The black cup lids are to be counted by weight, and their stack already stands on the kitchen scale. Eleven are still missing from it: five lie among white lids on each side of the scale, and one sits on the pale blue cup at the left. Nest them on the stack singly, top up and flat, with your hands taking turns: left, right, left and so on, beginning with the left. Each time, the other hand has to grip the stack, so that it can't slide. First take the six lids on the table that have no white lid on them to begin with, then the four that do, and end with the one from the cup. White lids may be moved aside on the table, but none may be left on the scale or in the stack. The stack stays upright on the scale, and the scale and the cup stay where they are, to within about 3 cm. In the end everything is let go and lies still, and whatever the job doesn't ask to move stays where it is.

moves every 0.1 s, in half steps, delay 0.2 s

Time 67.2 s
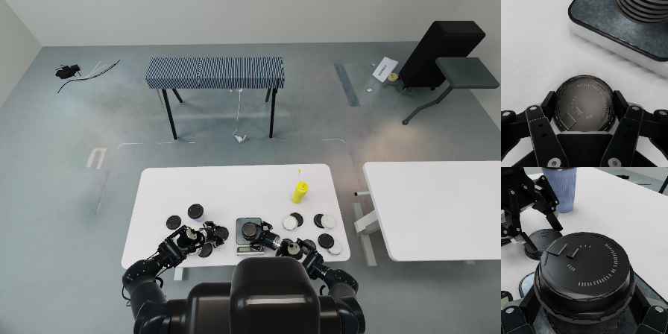C560 R499798322421543543549503587083e589740258 L465807325553578533447499585070e400723265

L500484500500500500495
L500470500500500500505
L497476503
L495478504
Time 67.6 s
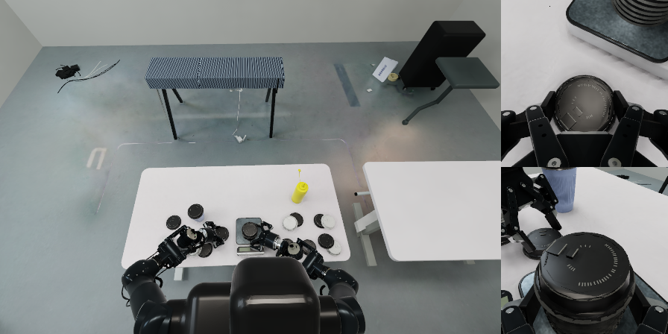C560 R499798322421543543549503587083e589740258 L466805324553578533447500585070e399723265

L495476502
L495474504
L495480504
L497482503
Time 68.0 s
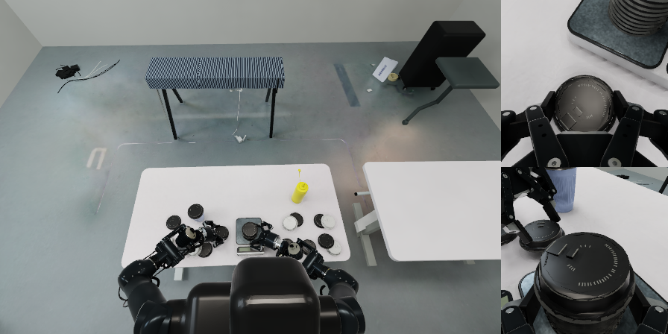C560 R499798322421543543549503587083e589740258 L465801325553578533447500585070e397721264

L497482503
L497482503e489482509
L497482503e490480511
L494488507
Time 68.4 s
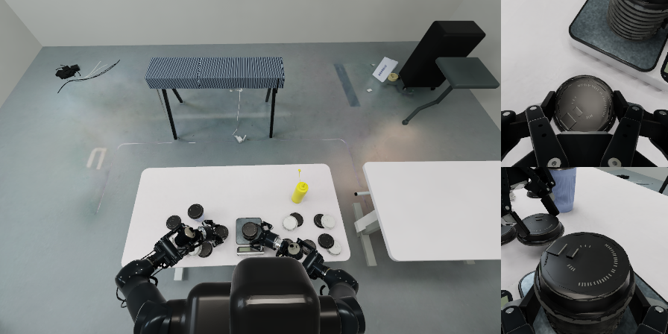C560 R499798322421543543549503587083e589740258 L466798324553578533447500585070e396720264

L495496504
hold
hold
hold
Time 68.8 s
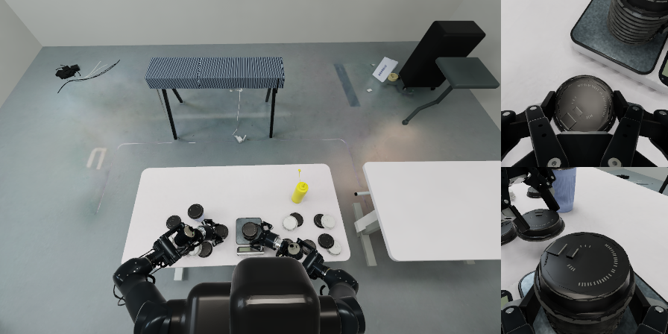C560 R499798322421543543549503587083e589740258 L465796325553578533447500585070e395718265

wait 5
L516482502
L531466501
L554442504
L568432500
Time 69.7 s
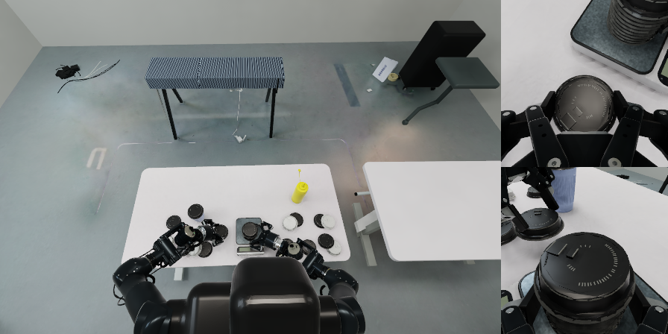C560 R499798322421543543549503587083e589740258 L466795325552579533446500584070e395717266

L578422502e517486538
L579422500e517450567
L575436506
L569450513505504502500
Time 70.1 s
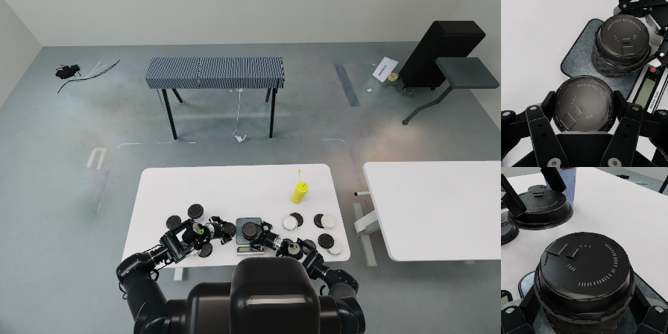C560 R499798322421543543549503587083e589740258 L481780324552579532445502584070e399715273

L559468504
L564484502
L568498500
L566502496
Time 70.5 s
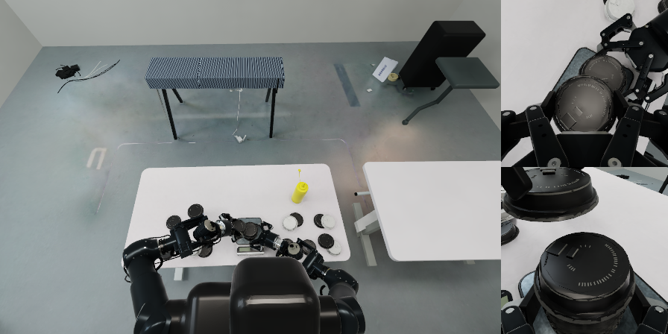C560 R499798322421543543549503587083e589740258 L492774326552579534446499584070e405709283

L554510498
L542518496e537492523
L533518496e529482524
L517514503
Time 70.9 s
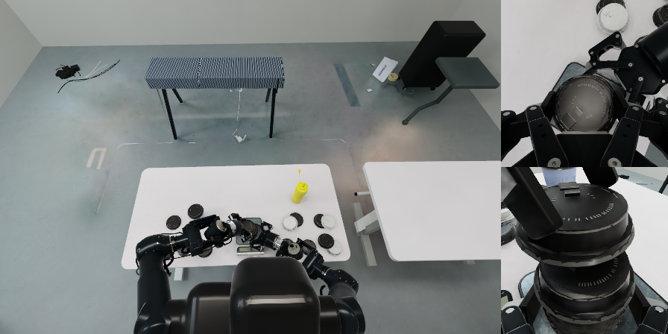C560 R499798322421543543549503587083e589740258 L503777325552579533446501584070e413710287

L508516503
L504518498
L503516497e508480514
L504516498e510474517
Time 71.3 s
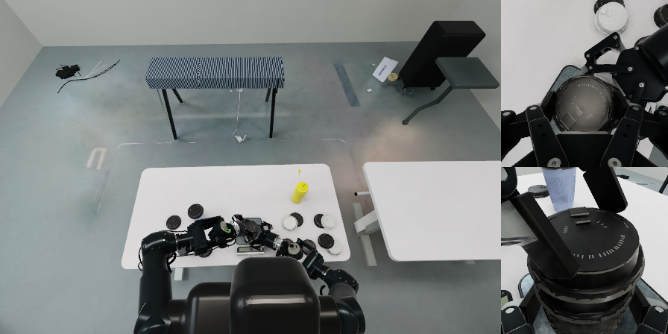C560 R499798322421543543549503587083e589740258 L504780326552578534447499585070e416708289

L502510505
L504512500
L505510498
L504504498500500500519e506488508
